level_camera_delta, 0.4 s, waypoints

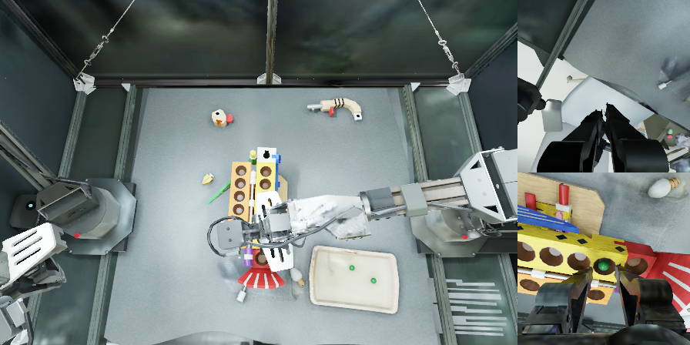R 8 679 77, -26 97 -3, 17 1 -99, 24. L -327 513 -8, 18 95 -25, 82 0 57, 0. Camera 828, 0 95 32, 100 0 0

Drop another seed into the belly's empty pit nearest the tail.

R501476500500500500501 L500500500500500500500
